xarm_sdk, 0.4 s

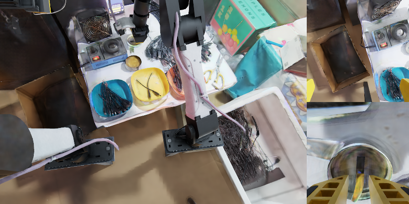R 465 -34 18, 0 14 -99, 98 21 3, 22. L 272 236 315, 48 2 -88, -1 -100 -3, 94. Camera -79 9 567, 38 -13 -92, -14 -99 8
right.set_servo_cartesian([464.8, -34.0, 18.5, 178.2, -8.1, 102.3])
right.set_gripper_position(198)
left.set_servo_cartesian([272.3, 235.8, 315.5, -178.1, -28.7, -1.5])
left.set_gripper_position(850)

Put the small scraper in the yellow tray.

right.set_servo_cartesian([464.5, -33.8, 18.4, 178.4, -8.0, 101.8])
right.set_gripper_position(125)
left.set_servo_cartesian([272.4, 235.8, 315.7, -178.1, -28.7, -1.5])
